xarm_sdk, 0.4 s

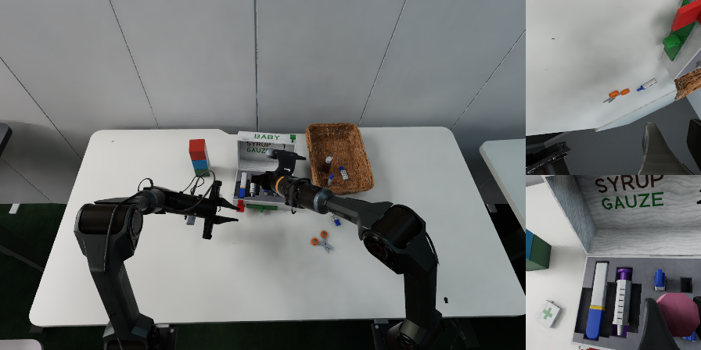R 446 -4 130, 66 24 -71, 2 -95 -30, 27. L 335 109 109, 9 -83 -55, 88 -19 43, 24. Camera -89 43 963, 55 -2 -84, -2 -100 1
right.set_servo_cartesian([446.2, -4.3, 130.2, -157.3, -39.2, -13.4])
right.set_gripper_position(237)
left.set_servo_cartesian([335.3, 109.3, 109.3, 142.3, 45.6, 48.8])
left.set_gripper_position(212)

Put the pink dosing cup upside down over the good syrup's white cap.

right.set_servo_cartesian([479.0, -49.2, 124.5, -176.7, -41.9, -7.5])
right.set_gripper_position(140)
left.set_servo_cartesian([342.6, 95.0, 108.5, 133.0, 32.3, 32.2])
left.set_gripper_position(208)
